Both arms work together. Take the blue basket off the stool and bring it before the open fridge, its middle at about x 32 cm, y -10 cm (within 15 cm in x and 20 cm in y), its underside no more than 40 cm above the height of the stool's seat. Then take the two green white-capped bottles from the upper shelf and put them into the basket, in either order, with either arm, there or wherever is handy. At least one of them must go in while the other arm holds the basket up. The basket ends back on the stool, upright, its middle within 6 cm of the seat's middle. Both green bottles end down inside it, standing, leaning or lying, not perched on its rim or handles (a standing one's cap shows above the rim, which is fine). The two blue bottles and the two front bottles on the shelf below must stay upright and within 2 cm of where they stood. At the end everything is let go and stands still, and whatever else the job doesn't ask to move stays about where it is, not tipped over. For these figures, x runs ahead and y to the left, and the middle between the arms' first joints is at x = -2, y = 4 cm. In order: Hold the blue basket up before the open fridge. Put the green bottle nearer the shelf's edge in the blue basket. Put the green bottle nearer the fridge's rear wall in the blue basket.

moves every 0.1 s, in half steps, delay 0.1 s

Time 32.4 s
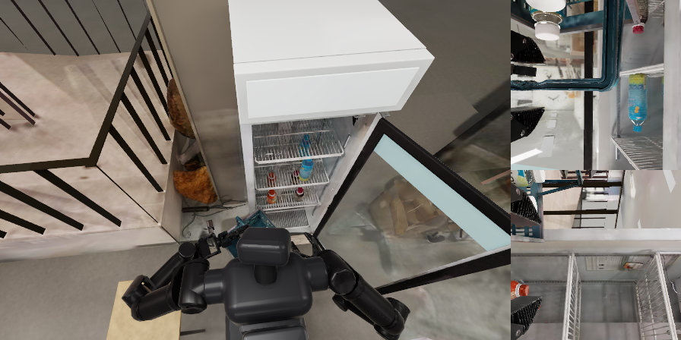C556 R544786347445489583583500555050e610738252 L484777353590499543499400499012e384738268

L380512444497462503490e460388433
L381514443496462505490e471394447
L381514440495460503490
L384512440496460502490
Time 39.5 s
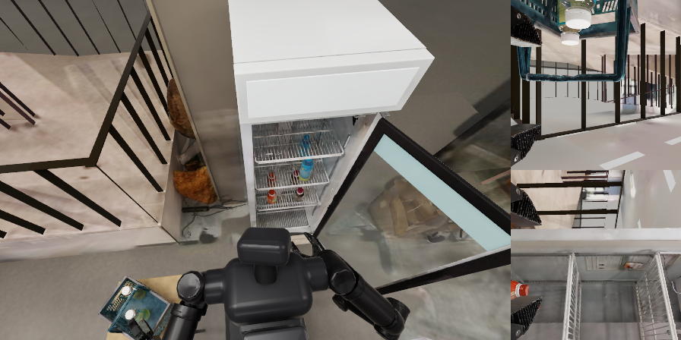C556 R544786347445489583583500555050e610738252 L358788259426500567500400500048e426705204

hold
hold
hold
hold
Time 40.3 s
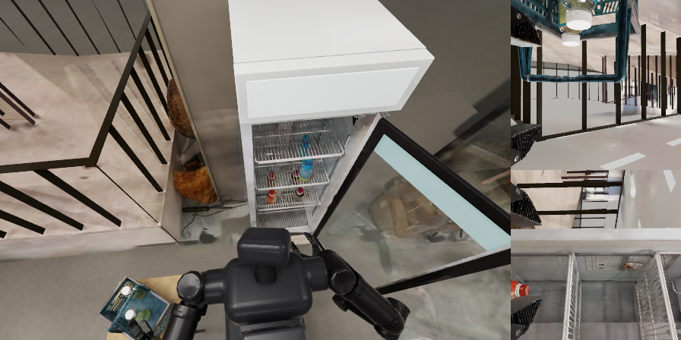C556 R544786347445489583583500555050e610738252 L358788259426500567500400500048e426705204

done
